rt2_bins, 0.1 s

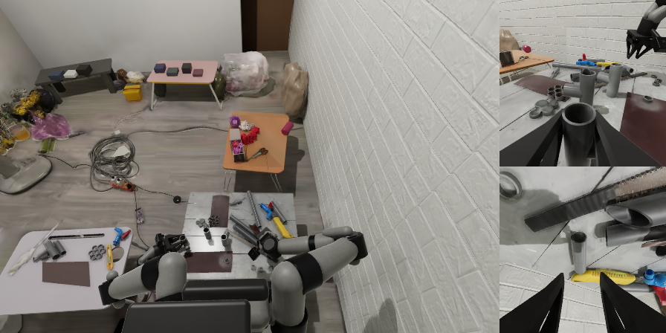R 317 -157 71, 21 -27 -94, 80 60 1, 38. L 348 269 74, 42 -91 1, -91 -42 0, 30. Camera -119 -55 1183, 63 0 -77, -2 -100 -1

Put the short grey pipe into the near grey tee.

0 127 128 124 128 128 128 145 128 128 128 128 128 128 202
